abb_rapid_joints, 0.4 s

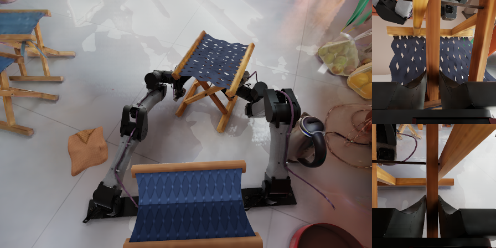R joints -3 137 69 81 -58 7, 531 -190 104, 56 82 12, 82 -57 8, 20. L joints -20 170 147 78 83 115, 498 -48 240, -27 -96 11, 94 -29 -19, 23. Camera -141 16 850, 52 -2 -85, -6 -100 -2
T_ROB_R: MoveAbsJ [-2.6,136.5,68.8,81.4,-57.8,6.9], vmax, fine, tool0;
T_ROB_R: g_MoveTo 20.4;
T_ROB_L: MoveAbsJ [-20.3,170.2,146.7,78.0,82.6,114.9], vmax, fine, tool0;
T_ROB_L: g_MoveTo 22.5;

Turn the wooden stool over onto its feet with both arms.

T_ROB_R: MoveAbsJ [-2.8,136.6,67.4,82.3,-56.5,7.2], vmax, fine, tool0;
T_ROB_R: g_MoveTo 0.0;
T_ROB_L: MoveAbsJ [-20.6,171.3,148.0,78.7,78.7,113.9], vmax, fine, tool0;
T_ROB_L: g_MoveTo 0.0;
